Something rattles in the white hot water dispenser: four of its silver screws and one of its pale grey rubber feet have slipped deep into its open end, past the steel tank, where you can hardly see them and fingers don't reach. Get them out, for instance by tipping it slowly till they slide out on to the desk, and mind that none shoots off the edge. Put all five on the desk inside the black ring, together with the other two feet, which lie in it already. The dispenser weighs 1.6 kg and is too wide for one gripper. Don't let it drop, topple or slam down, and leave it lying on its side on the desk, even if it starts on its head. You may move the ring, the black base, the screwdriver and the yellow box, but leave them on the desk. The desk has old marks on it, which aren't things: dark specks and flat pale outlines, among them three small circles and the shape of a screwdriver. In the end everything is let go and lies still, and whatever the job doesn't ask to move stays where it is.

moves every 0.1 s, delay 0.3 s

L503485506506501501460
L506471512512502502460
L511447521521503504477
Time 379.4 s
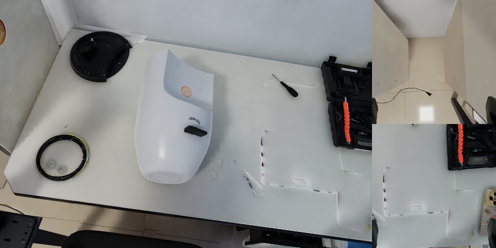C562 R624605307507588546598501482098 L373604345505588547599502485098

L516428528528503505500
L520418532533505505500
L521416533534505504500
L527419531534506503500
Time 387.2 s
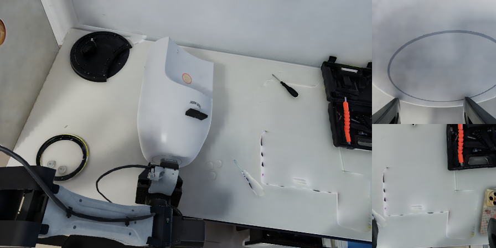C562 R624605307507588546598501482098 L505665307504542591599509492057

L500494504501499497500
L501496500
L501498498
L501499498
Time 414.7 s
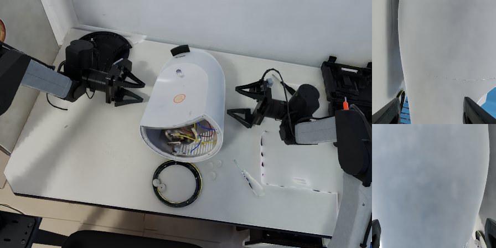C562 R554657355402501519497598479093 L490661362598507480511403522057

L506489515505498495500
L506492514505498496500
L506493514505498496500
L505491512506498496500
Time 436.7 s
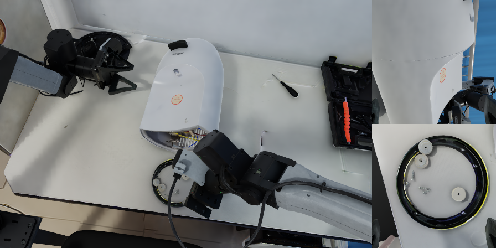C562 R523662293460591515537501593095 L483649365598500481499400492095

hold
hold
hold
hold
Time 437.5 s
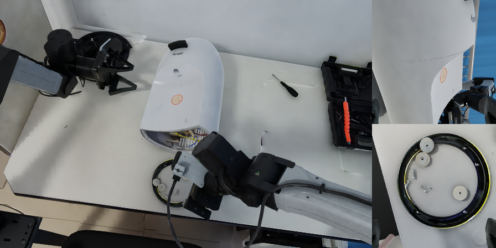C562 R524662293461591515537500593095 L483649365598500481499400493095

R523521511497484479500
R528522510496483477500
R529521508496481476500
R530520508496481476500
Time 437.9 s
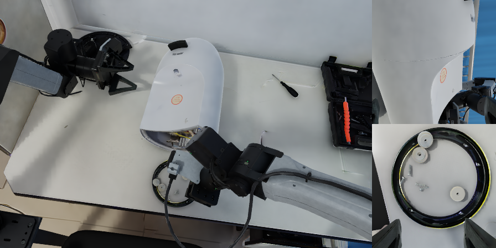C562 R525665296472596510528499596056 L483649365598500481499400493095

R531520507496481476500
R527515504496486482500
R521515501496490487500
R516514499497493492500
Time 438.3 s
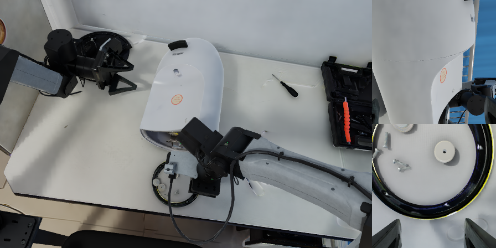C562 R530671300492600504512497599056 L483649365598500481499400493095

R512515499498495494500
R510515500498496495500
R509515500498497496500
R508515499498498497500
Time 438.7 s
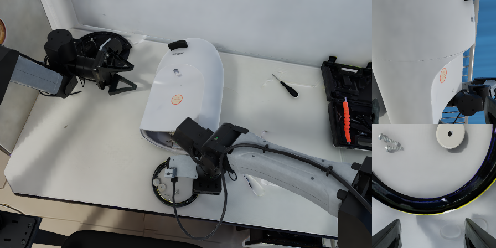C562 R533675300500600501504499600056 L483649365598500481499400493095

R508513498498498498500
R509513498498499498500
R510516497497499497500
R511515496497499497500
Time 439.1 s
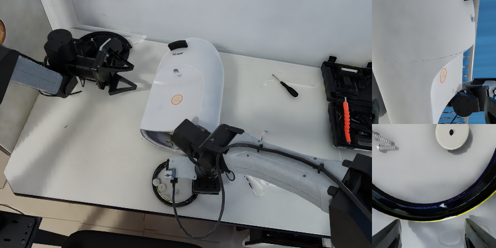C562 R532677301501600502503498600056 L483649365598500481499400493095

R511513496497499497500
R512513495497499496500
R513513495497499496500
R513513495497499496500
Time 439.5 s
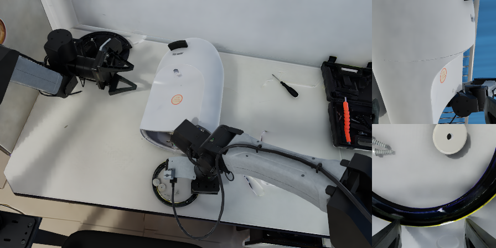C562 R532678301500600502503498600056 L483649365598500481499400493095

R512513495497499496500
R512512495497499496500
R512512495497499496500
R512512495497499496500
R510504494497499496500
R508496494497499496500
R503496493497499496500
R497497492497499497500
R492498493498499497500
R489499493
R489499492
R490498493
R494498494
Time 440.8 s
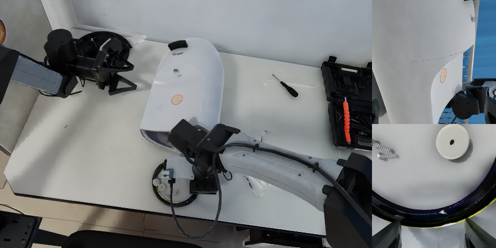C562 R531678300501600501502499600056 L483649365598500481499400493095

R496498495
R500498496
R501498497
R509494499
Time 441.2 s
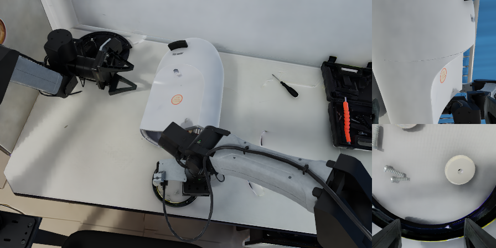C562 R526678299502600501502499600056 L483649365598500481499400493095

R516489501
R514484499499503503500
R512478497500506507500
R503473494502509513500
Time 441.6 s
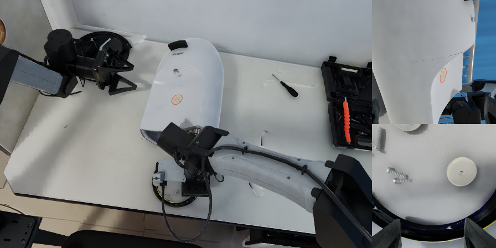C562 R527678299502600501502499600056 L483649365598500481499400493095

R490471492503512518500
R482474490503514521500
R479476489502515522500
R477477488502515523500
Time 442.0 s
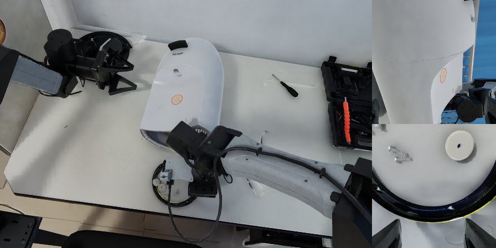C562 R530673298496600503509497600056 L483649365598500481499400493095

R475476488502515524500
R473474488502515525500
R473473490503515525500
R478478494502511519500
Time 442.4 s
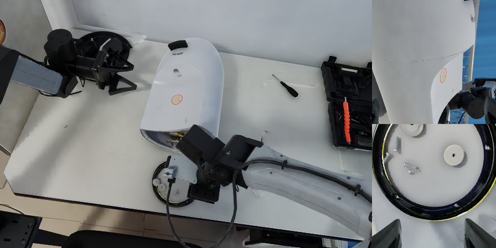C562 R527669295483598507522497598056 L483649365598500481499400493095

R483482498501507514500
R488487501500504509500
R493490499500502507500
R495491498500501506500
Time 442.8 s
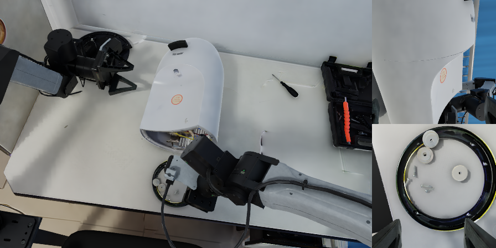C562 R521664292467593514535498594056 L483649365598500481499400493095

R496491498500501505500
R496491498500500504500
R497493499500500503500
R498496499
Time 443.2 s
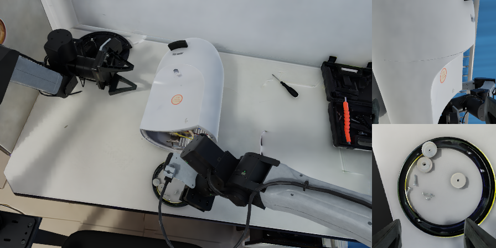C562 R520664293465592515536499593056 L483649365598500481499400493095

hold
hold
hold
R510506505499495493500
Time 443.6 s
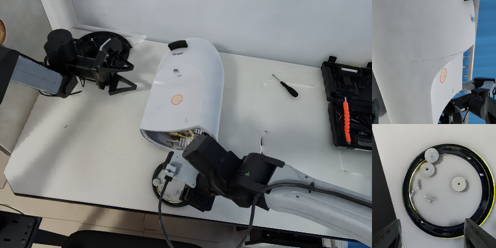C562 R519662292462591515537500593056 L483649365598500481499400493095

R520511509498490486500
R529516513497486480500
R534521517496483477500
R539526515496482474500
R542526512495480472500
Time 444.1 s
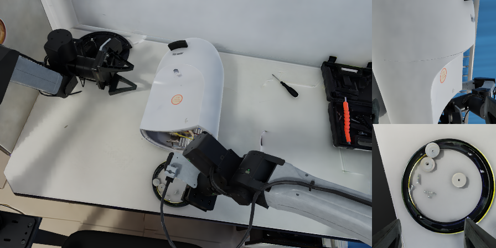C562 R521662293465593513533499594056 L483649365598500481499400493095

R542526512496480472500
R542526513495480472500
R533530509496485478500
R523533504497489484500
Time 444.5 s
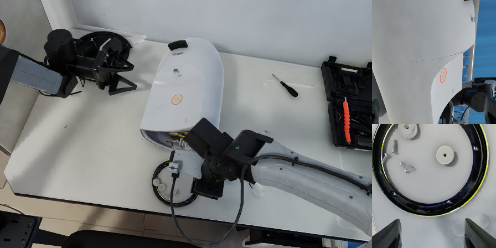C562 R531668298485599504516498599056 L483649365598500481499400493095

R512528499498493489500
R506523497498495492500
R502519495497497492500
R501516495497497493500
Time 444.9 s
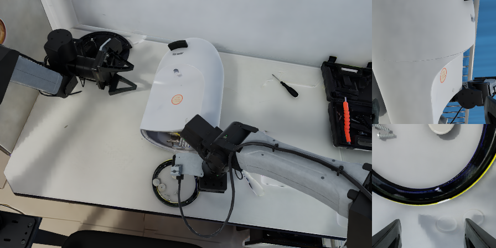C562 R535675301497600502505498600056 L483649365598500481499400493095

R497512495498498493500
R493508496499499494500
R490506496499499495500
R491507495498500494500
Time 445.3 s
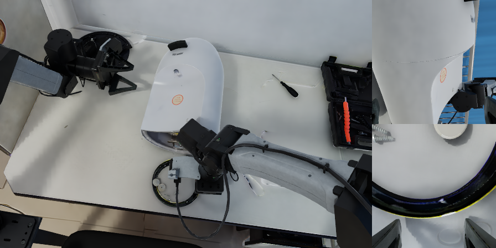C562 R534678300499600501504499600056 L483649365598500481499400493095

R494508495498500493500
R495509495498501493500
R499508495498501493500
R501508496498501493500
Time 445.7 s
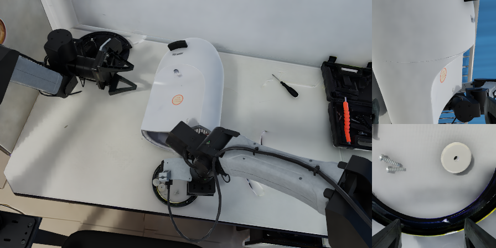C562 R528677300498600502502498600056 L483649365598500481499400493095

R505508497498501493500
R507509498498501493500
R515504500498500493500
R522500502498500493500
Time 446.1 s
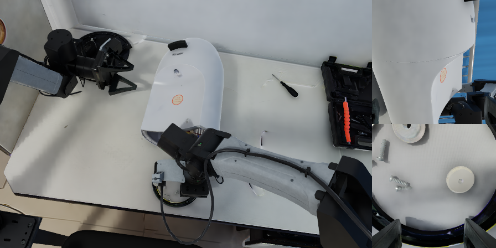C562 R525677299498600502502498600056 L483649365598500481499400493095

R521493501498503497500
R519487498499505502500
R510481495500509508500
R498478492501511513500
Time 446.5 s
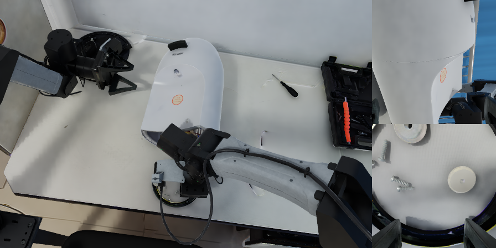C562 R526677298499600502503498600056 L483649365598500481499400493095

R489480491501513516500
R485483491501514517500
R483484490501515518500
R481484490501515518500
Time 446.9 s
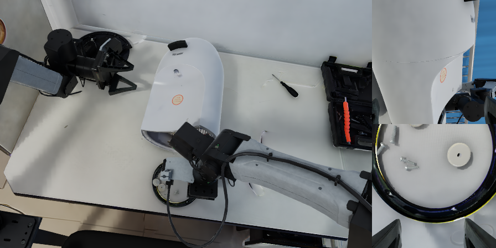C562 R528671297490599504511497599056 L483649365598500481499400493095

R479482490501515519500
R479481492502516519500
R484487496501512514500
R489493500500508508500
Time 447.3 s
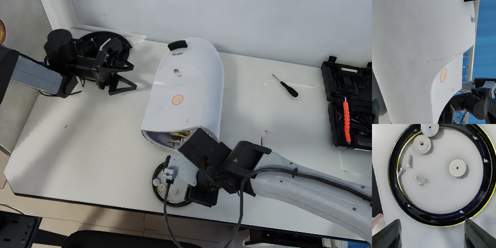C562 R524666293474596509525497597056 L483649365598500481499400493095

R494498504500505504500
R498502503
R500503502
R501503501
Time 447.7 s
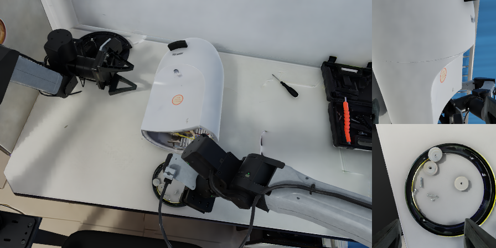C562 R519661292462591515535499594056 L483649365598500481499400493095

R501503501
R501503501
R501503500
R501503500
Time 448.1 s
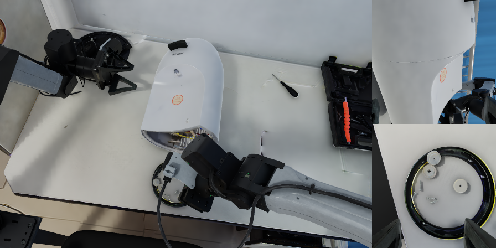C562 R519661292461591515537500593056 L483649365598500481499400493095

R501502500
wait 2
R510508501498498492500
R520515502496496485500
R528521504494495478500
R533520508494494476500
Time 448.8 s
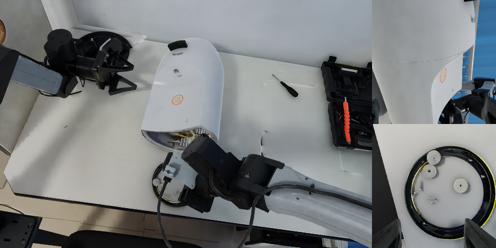C562 R519662292461591515537500593056 L483649365598500481499400493095

R537519510494493475500
R538517509494492474500
R530512505495493480500
R526512503496494483500
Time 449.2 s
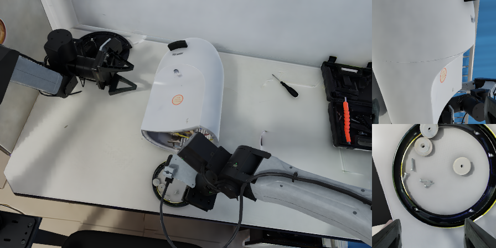C562 R525668292477597507534501594056 L483649365598500481499400493095

R522512502496495485500
R519512503497495487500
R513512504498496490500
R509510502498497493500
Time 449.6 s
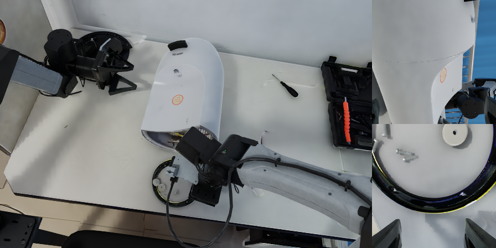C562 R532673294495600501529500596056 L483649365598500481499400493095

R506508502499498495500
R505509502499498496500
R504508503500498497500
R504510502500498497500
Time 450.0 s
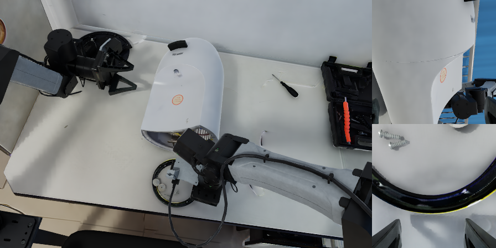C562 R534678294501600499528501596056 L483649365598500481499400493095

R505511501499499497500
R507510500499499497500
R508508499499499496500
R508506499499498496500
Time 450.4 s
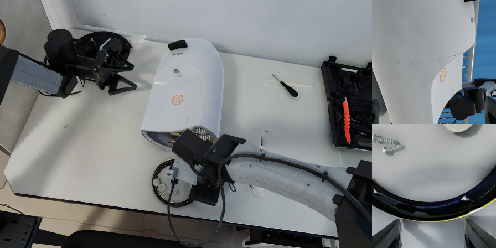C562 R533679295500600500528500596056 L483649365598500481499400493095

R508505499499498496500
R508505499498499496500
R508505499498499496500
R508504498498499496500
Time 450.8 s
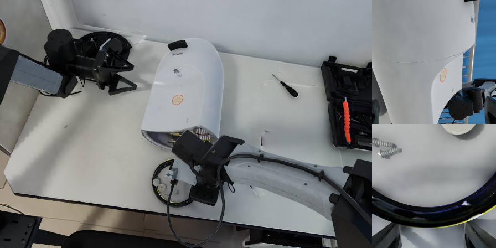C562 R533680295500600501528500596056 L483649365598500481499400493095

R508504498498499496500
R505500500498499496500
R502497501498500496500
R498497501498500496500
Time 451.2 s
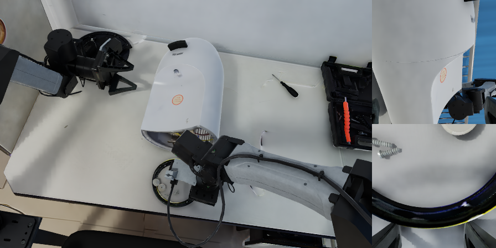C562 R533680295500600501527499596056 L483649365598500481499400493095

R493497500499500497500
R490498498
R487498497
R486498496
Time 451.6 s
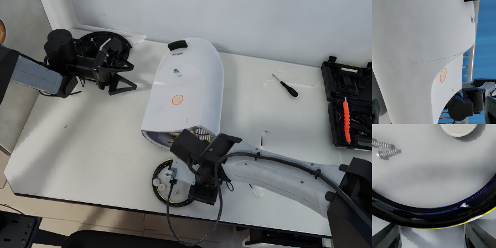C562 R533680296502600499526500596056 L483649365598500481499400493095

R485498496
R488498497
R491498497
R494498497
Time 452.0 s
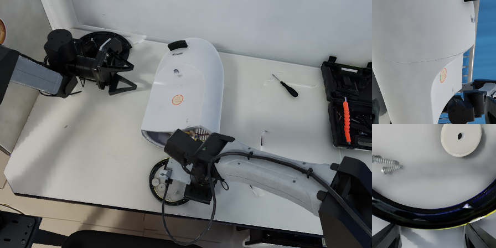C562 R530680296503600500526499597056 L483649365598500481499400493095

R496498498
R501491499
R507485500
R502478499501502506500
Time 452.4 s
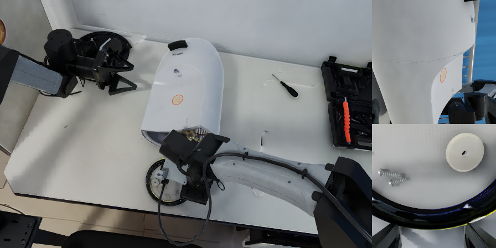C562 R528680296503600500526499597056 L483649365598500481499400493095

R495470497503503513500
R488465496506504520500
R480463496507505524500
R475466496507506526500
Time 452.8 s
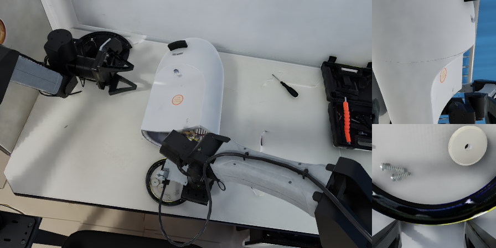C562 R529678295502600500526499596056 L483649365598500481499400493095

R471469496506506526500
R470470496506506527500
R468468495506505528500
R474473497505504522500
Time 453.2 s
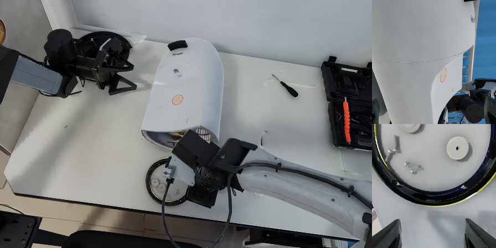C562 R527670293484598508532498595056 L483649365598500481499400493095

R480478500504503516500
R484484502502501511500
R490488500501501508500
R492489499501500506500
